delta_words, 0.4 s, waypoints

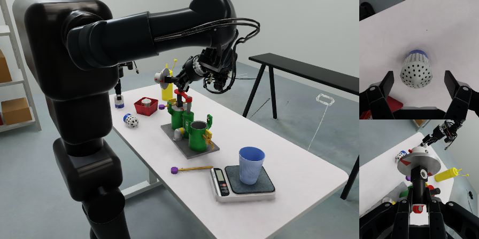R -4 352 951, -47 56 69, 28 -64 71, 23. L -326 596 1356, 1 100 0, -23 0 97, 84. Camera 652, 0 48 88, 100 0 0

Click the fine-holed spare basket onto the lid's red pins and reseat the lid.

R right 0 close 23 L left 1 down 23 near 4 tipaway 0 close 1
